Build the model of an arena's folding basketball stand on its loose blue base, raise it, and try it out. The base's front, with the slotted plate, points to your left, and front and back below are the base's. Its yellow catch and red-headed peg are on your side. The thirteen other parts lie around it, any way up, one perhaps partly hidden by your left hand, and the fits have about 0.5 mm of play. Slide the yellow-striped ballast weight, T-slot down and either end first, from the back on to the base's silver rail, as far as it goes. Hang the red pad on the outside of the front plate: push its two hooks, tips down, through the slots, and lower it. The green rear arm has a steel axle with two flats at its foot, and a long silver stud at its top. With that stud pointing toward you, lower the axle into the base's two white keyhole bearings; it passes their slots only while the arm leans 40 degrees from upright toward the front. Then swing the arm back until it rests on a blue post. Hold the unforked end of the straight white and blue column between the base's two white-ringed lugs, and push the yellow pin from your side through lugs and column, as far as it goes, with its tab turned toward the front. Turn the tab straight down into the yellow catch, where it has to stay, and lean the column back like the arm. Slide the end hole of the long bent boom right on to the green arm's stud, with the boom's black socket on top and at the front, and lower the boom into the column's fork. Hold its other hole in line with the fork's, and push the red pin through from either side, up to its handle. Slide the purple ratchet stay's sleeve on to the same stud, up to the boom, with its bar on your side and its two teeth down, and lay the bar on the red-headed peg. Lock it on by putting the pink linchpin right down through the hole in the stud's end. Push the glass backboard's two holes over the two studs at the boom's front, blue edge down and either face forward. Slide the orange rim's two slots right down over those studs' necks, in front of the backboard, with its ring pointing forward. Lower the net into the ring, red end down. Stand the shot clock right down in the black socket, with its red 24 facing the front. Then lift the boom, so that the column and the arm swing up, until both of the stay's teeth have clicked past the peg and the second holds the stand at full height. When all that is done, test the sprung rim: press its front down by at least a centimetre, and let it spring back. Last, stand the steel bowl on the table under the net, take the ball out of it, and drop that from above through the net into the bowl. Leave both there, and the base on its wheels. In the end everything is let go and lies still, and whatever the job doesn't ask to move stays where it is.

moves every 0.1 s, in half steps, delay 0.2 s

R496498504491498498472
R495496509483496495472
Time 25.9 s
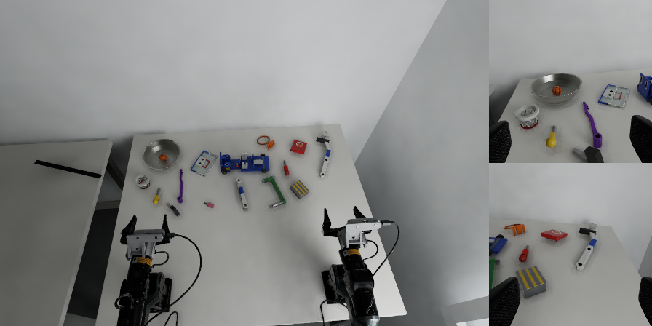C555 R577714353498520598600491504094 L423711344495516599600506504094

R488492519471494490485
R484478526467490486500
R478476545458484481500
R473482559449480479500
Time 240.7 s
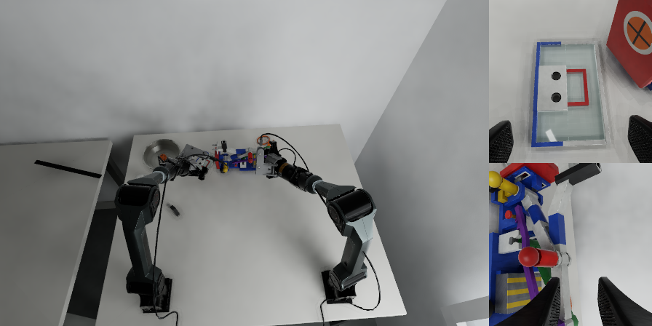C555 R512719416446542573505415552032 L448747417525577558590504456091

hold
hold
hold
L503508506
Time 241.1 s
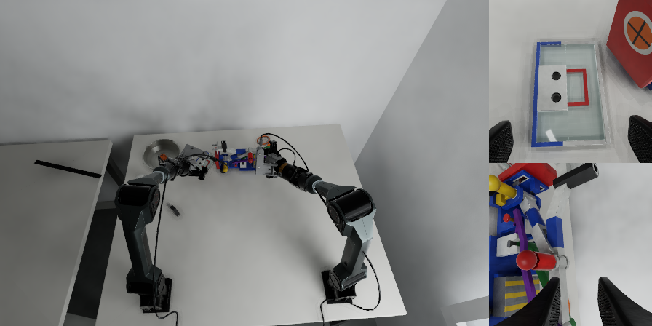C555 R512719416445541573505415552032 L448747417525577558590504456091

L506516514
L508522518
L508522521
L504514517
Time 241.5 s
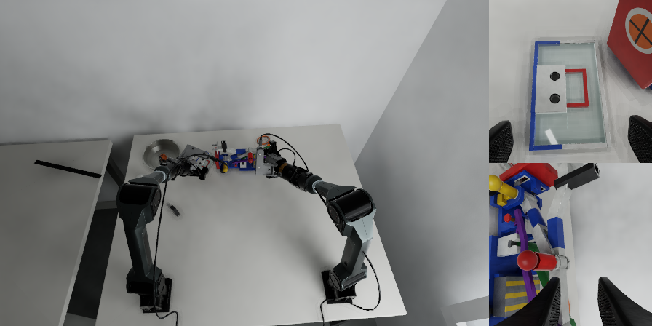C555 R512719416445541573504415552032 L449750418526578558590503456091

L502510515
L502508515
L502506515
L502508515
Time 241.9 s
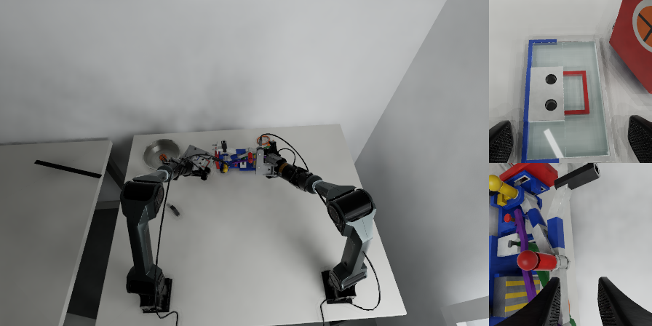C555 R512719416445541573504415552032 L450753420526578557589503455091

L502508515
L502506515
L502504513
L500498508
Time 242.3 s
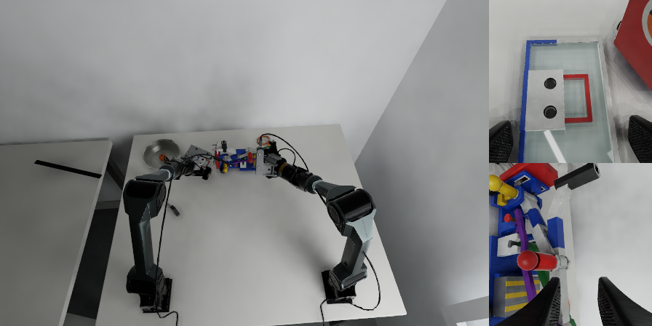C555 R512719416445541573504415552032 L451755422526578557590503456091

L499498504
L497498503
L497498503
L497498503
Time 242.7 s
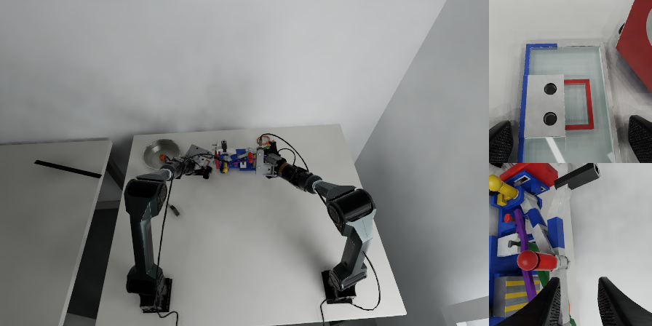C555 R512719416445541573504415552032 L451755423526578558590503456091

hold
hold
L499498501501500501460
L499498501501500501460
L500500500500500500460
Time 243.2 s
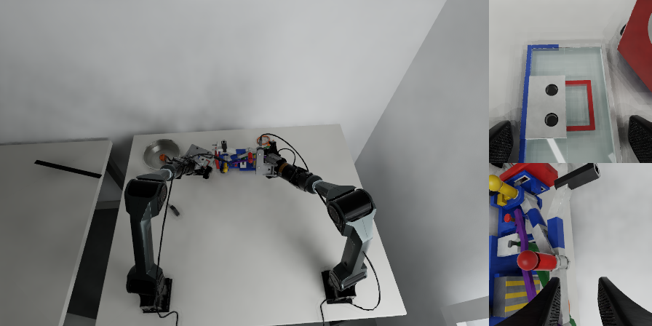C555 R512719416445541573504415552032 L451755423525577558590504456078

L499500499500500500460
L499500499500500500460
L499500499500500500460
hold
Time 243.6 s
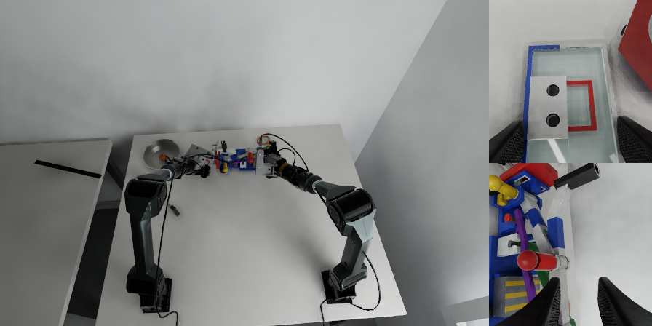C555 R512719416445541573504415552032 L451755423525577558590504456072

hold
hold
hold
R495488490500496508540 L500488500
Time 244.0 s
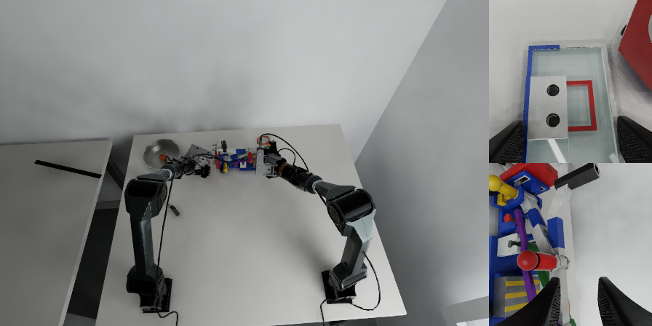C555 R512719416445541573504415552032 L451755423525577559590505456072

R491474481501492517540 L500476500
R482458460499482528540 L489454488503506506490
R480444444498476536525 L479434478505510512490
R477438418490468544513 L457412453511522526490
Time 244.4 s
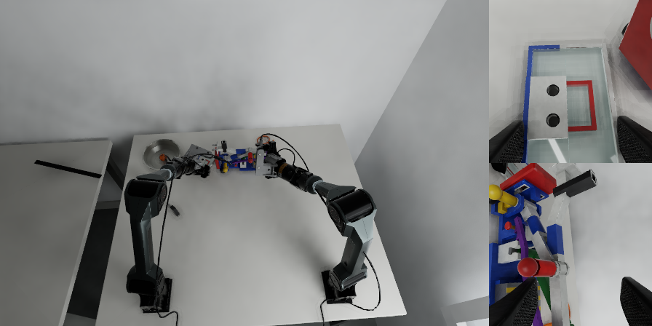C555 R510717414441539571507415552072 L451755423524578558590505456072

R475438396484460548500 L437400432516528539490
R476450384475458545500 L426400412518534549490
R481462381469456540500 L430406402520540553490
R489476396469462531500 L460414392515548549490
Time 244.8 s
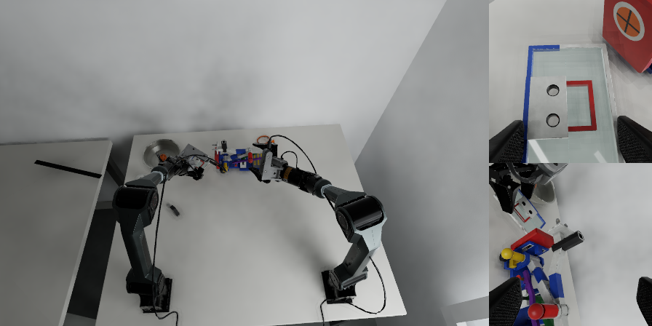C555 R504706398419524554516422560091 L443741411520579559580521444072

R497486408470468524500 L490420386512554546490
R499496429472478516500 L528428388508558536490
R500500443475482513500 L554434392503560530490
R491506471479490508500 L579432418507562525490
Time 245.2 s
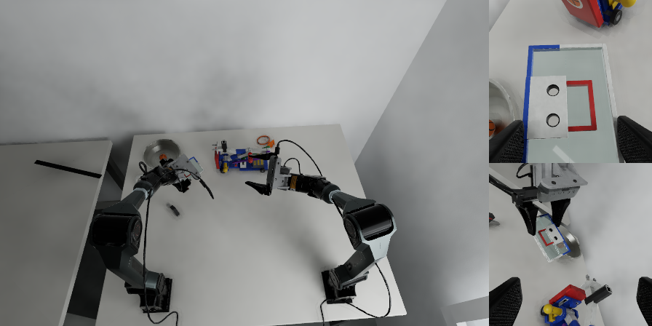C555 R501701381407518531511433573091 L439726392519579558553541426072

R483510492483498507500 L593428441510562522490
R486512506488504505500 L598426472515558519490
R492512512492506503500 L599422495518552513490
R500512518493508505500 L590430508519542509490
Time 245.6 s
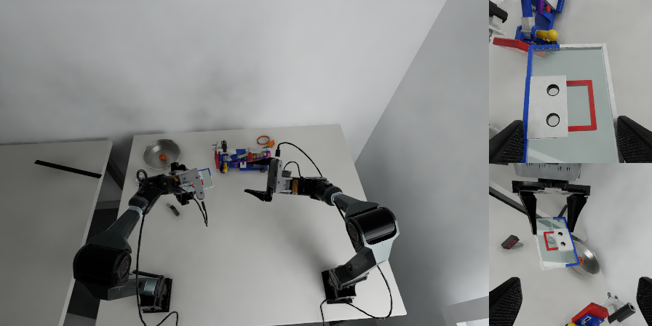C555 R499700375404518524508438578091 L452716379529580552523547415072

R502512521493508505500 L580438510519536506490
R502512521493508505500 L564450509516528503490
R504514520493508502500 L556458510514524502490
R504512517494508503500 L546464512511518502490
